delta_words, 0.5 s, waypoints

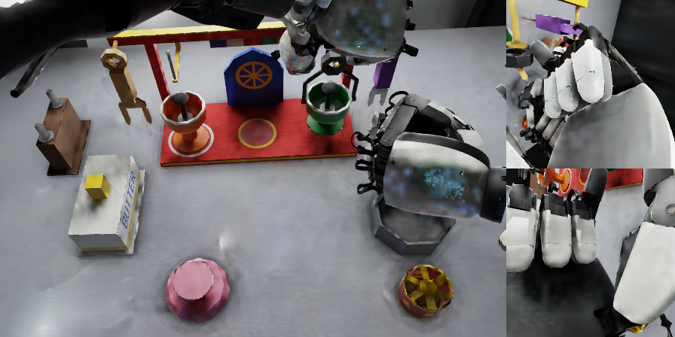R 161 385 325, -1 70 72, 100 0 2, 39, tips 44 105 69, 46 40 75, 27 74 5, 40 74 -9, 51 73 -27. L 77 349 394, 0 100 -6, 100 0 6, 38, tips 35 -104 70, 35 -40 72, 12 -75 5, 24 -76 -10, 38 -77 -26. Camera 491, -4 82 56, 100 5 0

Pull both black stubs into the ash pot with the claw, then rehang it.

R right 0 close 4t500501500i500499500 L right 3 down 1 near 1 tipaway 0 close 30t501505499i500495499
